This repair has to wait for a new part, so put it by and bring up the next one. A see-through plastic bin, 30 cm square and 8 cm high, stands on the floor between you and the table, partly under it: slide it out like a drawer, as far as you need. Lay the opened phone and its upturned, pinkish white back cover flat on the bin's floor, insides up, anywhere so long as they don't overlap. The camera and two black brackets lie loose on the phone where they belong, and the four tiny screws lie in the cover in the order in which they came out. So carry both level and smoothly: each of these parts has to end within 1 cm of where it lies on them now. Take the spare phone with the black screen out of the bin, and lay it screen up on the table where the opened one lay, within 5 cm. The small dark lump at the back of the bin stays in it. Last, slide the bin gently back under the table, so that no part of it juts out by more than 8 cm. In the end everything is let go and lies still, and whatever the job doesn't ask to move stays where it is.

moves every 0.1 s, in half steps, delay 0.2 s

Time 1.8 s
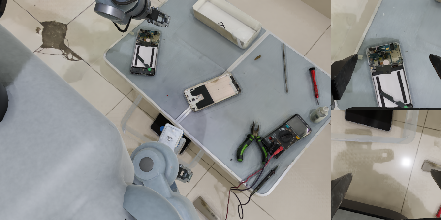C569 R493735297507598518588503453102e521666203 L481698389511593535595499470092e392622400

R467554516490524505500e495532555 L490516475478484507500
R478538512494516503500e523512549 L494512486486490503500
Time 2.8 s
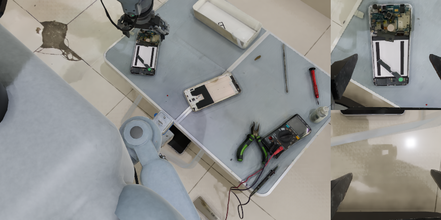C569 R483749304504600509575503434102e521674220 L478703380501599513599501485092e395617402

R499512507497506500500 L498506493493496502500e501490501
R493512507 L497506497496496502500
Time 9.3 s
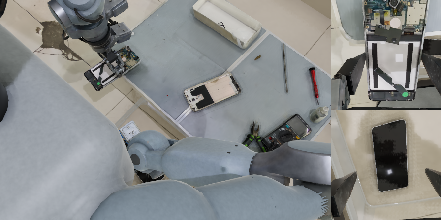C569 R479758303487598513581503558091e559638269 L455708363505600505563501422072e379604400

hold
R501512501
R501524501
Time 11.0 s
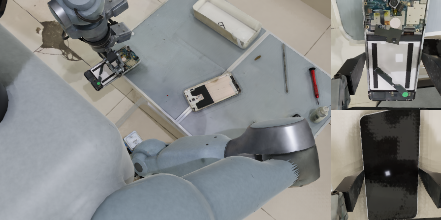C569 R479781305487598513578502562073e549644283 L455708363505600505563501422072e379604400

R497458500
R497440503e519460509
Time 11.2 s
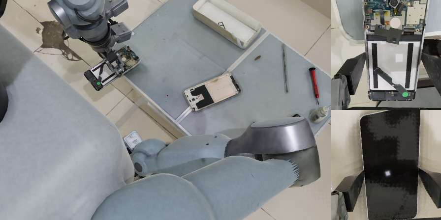C569 R479779305487598512578502562073e550643283 L455708363505600505563501422072e379604400

R496432504e520452513
R497432503
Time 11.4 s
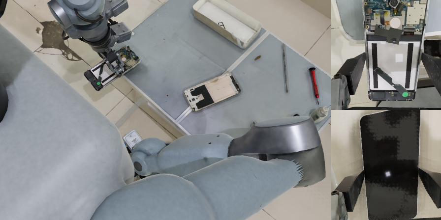C569 R479774305487598512579502561073e552640284 L455708363505600505563501422072e379604400

R496448499
R497464500
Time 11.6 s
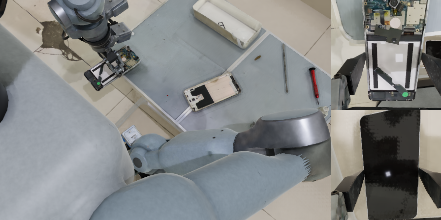C569 R479768305487598513579502562073e554636284 L455708363505600505563501422072e379604400

R497482500e501482514
R499494501e496488516
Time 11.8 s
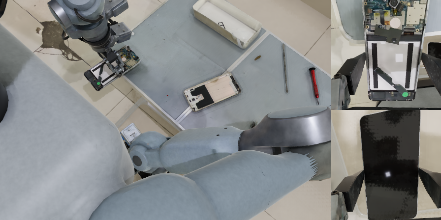C569 R479764305487598513578502562073e555634285 L455708363505600505563501422072e379604400

hold
hold
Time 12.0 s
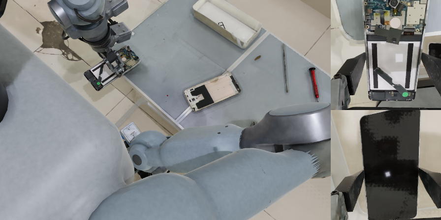C569 R479763305487598513578502562073e555632285 L455708363505600505563501422072e379604400

hold
hold
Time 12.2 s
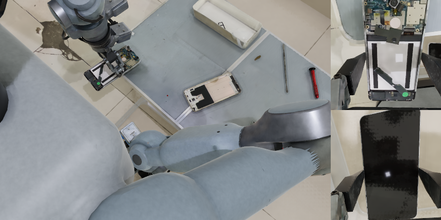C569 R479763305487598513578502562073e555632286 L455708363505600505563501422072e379604400

R500486500 L494500492500498500490
R503476500500504500490 L488500484500494500490
R509452502500508500490 L476500473500492500490
R510434504500510500490e519448503 L472502466499492501490
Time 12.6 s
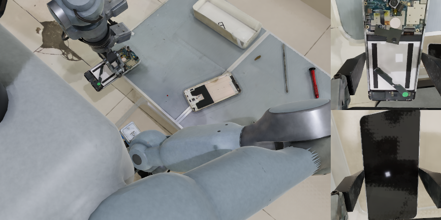C569 R479761305487598513579502561073e556631285 L454708361506600506565501424072e379604400

R507426507501508501490e517438508 L470502462499492501490
R509426505501506501490 L472502463500490500490
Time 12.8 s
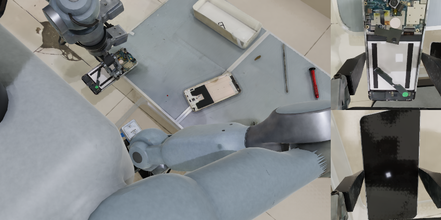C569 R481753305488598513582503557073e558625286 L451708357505600506568501426072e378605400

R511428502500508500490 L470500462499490501490
R509426505500510500490 L470504462499490501490
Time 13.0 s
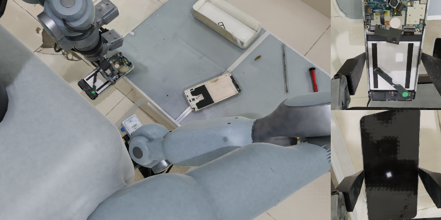C569 R482746305488598513584503555073e560619284 L448708354505600506571501429072e377606400

R505424507501512501490e510438501 L472508463500490500490
R503424506503516500490e509438502 L475518466499492501490
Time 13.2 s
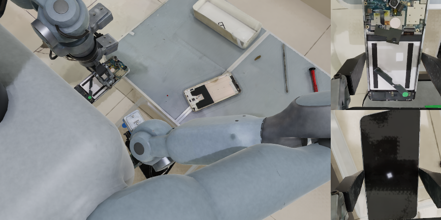C569 R483739305489598513586503551073e561614283 L446709350505600506574500432072e377607400

R506424505501518499490 L477526468e524510506
R501426501501518501490 L486536479e529510507
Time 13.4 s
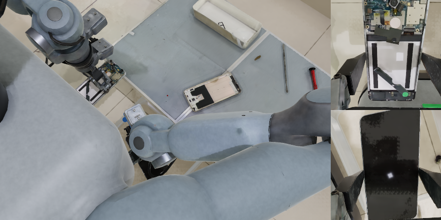C569 R483732305490599514589503545073e563609283 L444711347505600506575500434072e379608400

R502424507503518500490 L491540486
R500424506501520501490e509452484 L497544494
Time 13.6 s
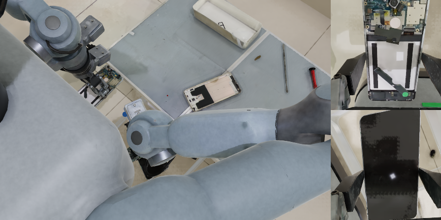C569 R484725305491599514592502538073e564605281 L443714345505600506575500434072e381609400

R499424510503518503490 L496546496
R508440515503516500490 L497538500
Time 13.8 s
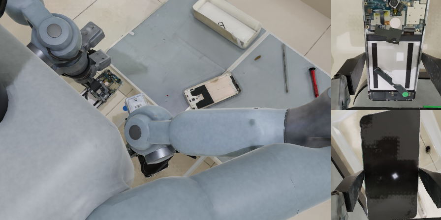C569 R483719305492599515594503533073e564601279 L443717344505600506575500434072e383611401

R508458518503514500490 L496528499
R512472525503508500490 L499522499
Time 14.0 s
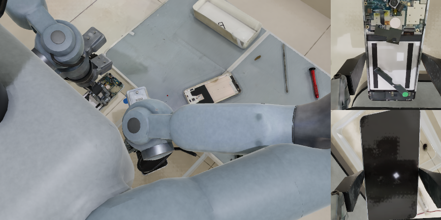C569 R484713306493599515596503527073e565597278 L443721344505600506575500434072e384613401

R515480528 L499522499
R526488546501504499490 L500532497
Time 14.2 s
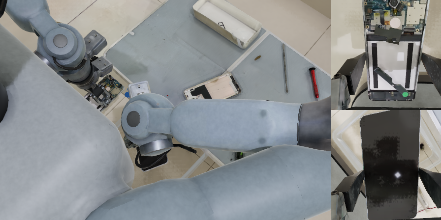C569 R485710308493598516597503524073e565595277 L443723344505600506575500434072e385614401

R534494561501508499490 L501542499
R541496570503508500490 L500546497
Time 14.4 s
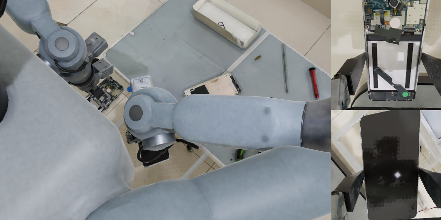C569 R487709311493598516597503523073e566593276 L444726344505600506575500434072e387615401

R540498569 L501544496
R543498569501506499490e491468513 L505544491
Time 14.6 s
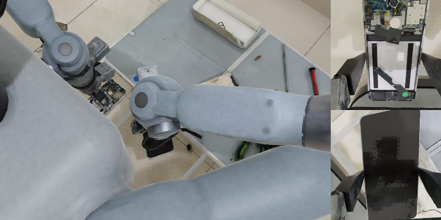C569 R491709319494598517598503520073e566591276 L444731343505600506575500434072e389618401

R541498568501508499490e488466522 L507542490
R544498568501508499490 L513546482
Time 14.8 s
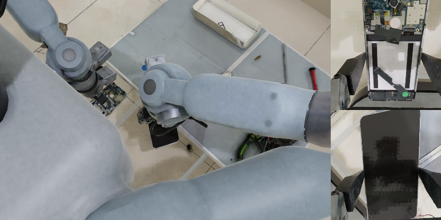C569 R495708326494598517598503518073e565588277 L445735342505600506575500434072e392621401

R542500566500506500490 L519548477
R534500572500506500490e482478532 L528548469
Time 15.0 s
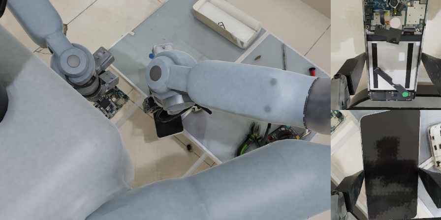C569 R499709332494598517599503516073e564586278 L447740340504600506575500434072e397625400

R529498575501508499490e476472543 L534546466
R519498577503508497490 L537544463e547562475
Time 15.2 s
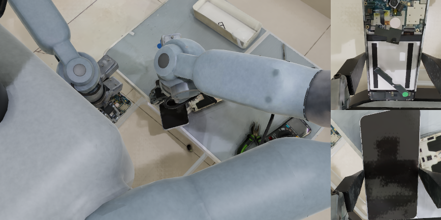C569 R500709337494598516599504514073e562585281 L449743338505600506575500434072e401629399

R509500576501508499490 L535542462e543562471
R489500574500506500490 L537542460
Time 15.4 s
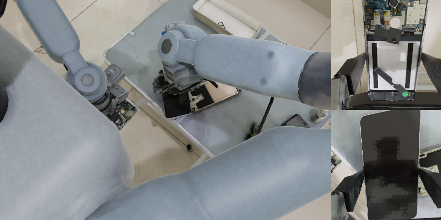C569 R503709344496598517599502511073e560583285 L453747334505600506575500434072e406634397

R479500573500508500490e464500560 L537542460
R467498568501506499490e463504558 L534546466
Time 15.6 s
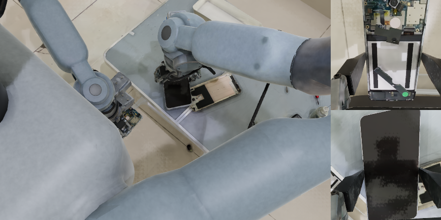C569 R501709353496598517600503508073e556583292 L458752328505600506575500434072e412641394

R463498564501506499490 L530550468
R454500559501506501490 L522558476
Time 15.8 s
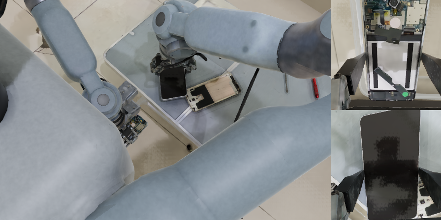C569 R498709358497598517600502507073e553584297 L461756325505600506575500434072e416644391

R451500559501506501490 L515566484
R454500556500506500490e473546538 L506568497
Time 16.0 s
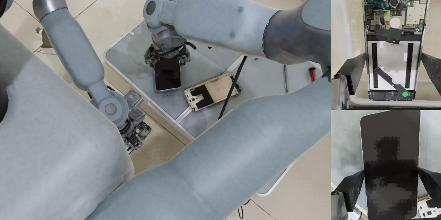C569 R492709364497598517600502504073e549585303 L464762322505600505575500434072e420649387

R458500551501506499490e481556529 L499562501e492538473
R465502535 L494546503e488530478
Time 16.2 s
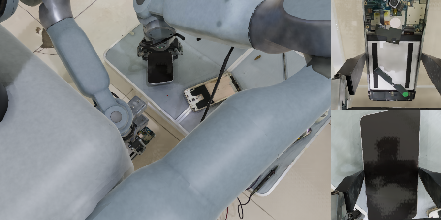C569 R489709369498598517600501503073e547589306 L465767321505600505575500434072e420652385

R473506524 L496536499
R484510520501502501490 L500532500
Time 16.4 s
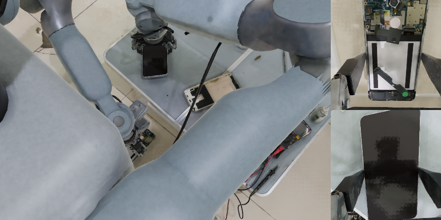C569 R485709372498598518600502501073e545592309 L464772322504600506575500434072e420654384

R488518513e501548501 L499528501
R493520507e507554495 L496522502
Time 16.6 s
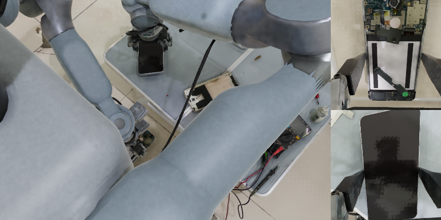C569 R484710375498598518600502501073e544596310 L465776322505600506575500434072e419656382

R493520502 L497518500
R494514503 L499516499
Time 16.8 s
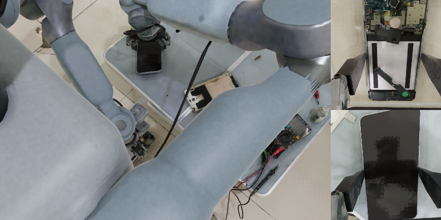C569 R483713375498598518600502500073e544600310 L465778322505600506576500434072e420657381

R497510503 L497512500
R499512501e503526497 L497512500
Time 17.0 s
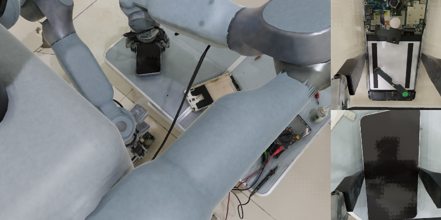C569 R483714375498598518600502500073e544601310 L465779322505600506576500434072e420658381

R501514501e504530496 L497514500
R499514499 L497514500
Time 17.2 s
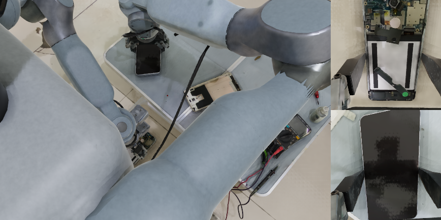C569 R482715375498598518600502501073e544604310 L465780322505600506576500434072e420658380

R500506500499502501514 L497508500501498501514
R501502501500500500513 L499504499501498501514
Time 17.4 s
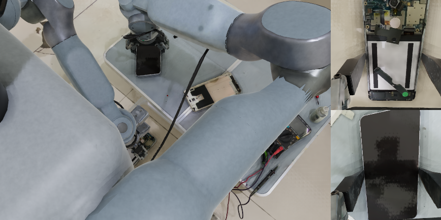C569 R482716375497598518600503500074e544605309 L465781322505600506576501435072e420658380

R500500503500500500511 L499502499500500500511
L496502502
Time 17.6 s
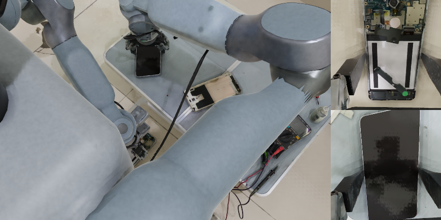C569 R483716375498598518600503500082e544606309 L465781321505600506576501435081e420659380

L496500502
L496500502
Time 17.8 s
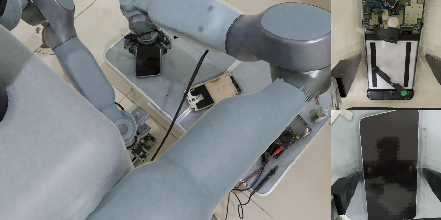C569 R483716376498598518600502500085e544606309 L465781322505600506576500435084e420659380

hold
hold
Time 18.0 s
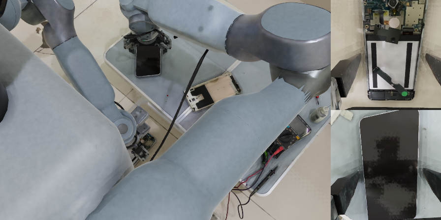C569 R482716375498598518600503499085e544606309 L464781322504600506576501435084e420659380

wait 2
R500488500500506500500 L499490499
R500476500500512500500 L499478499
R504454498500522500500 L503456500
R508440497499532501500e516510482 L504438501500502500500
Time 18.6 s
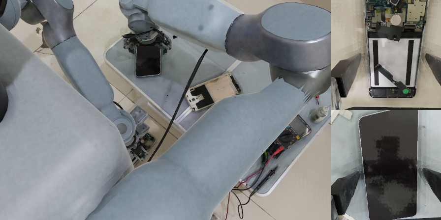C569 R482714375498598517600503496085e544605309 L464780321504600506576501435084e419658381

R515454495499528501506e523530475 L508442500
R512476490499522504506 L507454498
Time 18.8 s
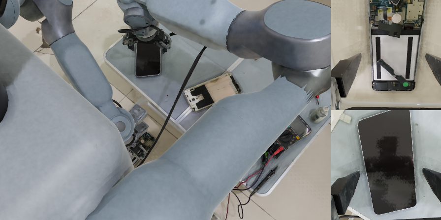C569 R484707375501599516598502482086e546606307 L464773322504600506575501434084e419655383

R531492472500526503500 L501448501e484486515
R551496462499532501500e538530450 L500434503e480480519
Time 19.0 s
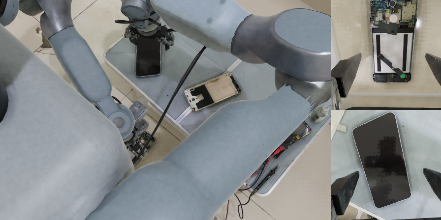C569 R485706374501599516597503476090e548607306 L464769321504600506575501434084e419654384

R558500455496534502500e539538443 L496430507499502499500
R548500457499536504500 L491432513
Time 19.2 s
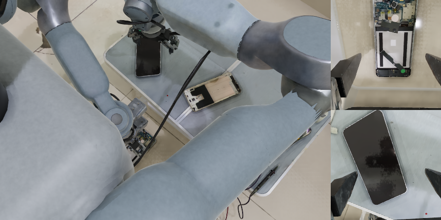C569 R492705369503599515592503462091e552610300 L463761322503600506575502434084e417651387

R552500458500534503500 L478438524
R555500455497534503500 L471442525499502499500
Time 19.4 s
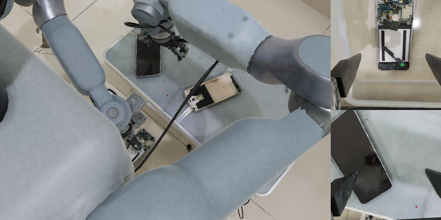C569 R496705366504599514588503452091e555612296 L462757324503600506575502433084e415649389

R558500455496534502500 L463448531
R558498458499534501500e527520444 L460454534499502501500
